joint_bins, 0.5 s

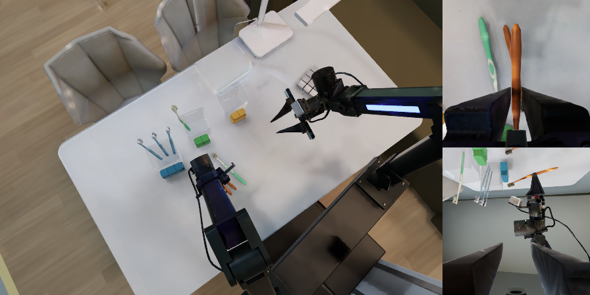R joints -4 98 42 7 -66 -51, 340 -109 289, 29 91 -30, -95 31 1, 36. L joints -17 125 66 -25 9 -14, 347 130 108, 3 -18 -98, 3 98 -18, 11. Camera 285 172 1032, 16 -14 -98, -67 -74 0

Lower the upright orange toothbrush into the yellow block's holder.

135 136 132 144 128 142 108 112 98 99 182 147 150 0
